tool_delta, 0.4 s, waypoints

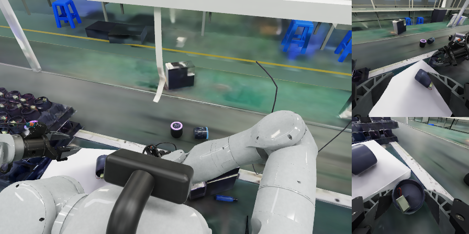R -119 723 505, -52 64 57, 74 0 68, 62. L -363 567 478, 54 58 61, 76 -2 -65, 79. Camera 774, 0 68 73, 100 0 0

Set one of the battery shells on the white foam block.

R496499503500499500465
